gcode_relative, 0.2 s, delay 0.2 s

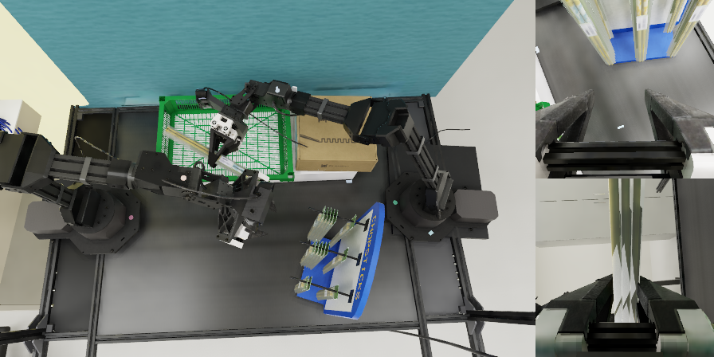R 74 119 232, -85 52 -13, 10 -8 -99, 15. L -85 -7 276, -21 -64 -74, -91 40 -8, 47. Camera -251 1 1032, 33 -1 -95, -4 -100 0

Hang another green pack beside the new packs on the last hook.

T1 G91 G1 X0.0 Y0.0 Z0.0 A0.0 B0.0 C0.0 S11.6
T2 G91 G1 X25.3 Y7.1 Z0.6 A7.4 B-3.2 C-1.4 S48.4
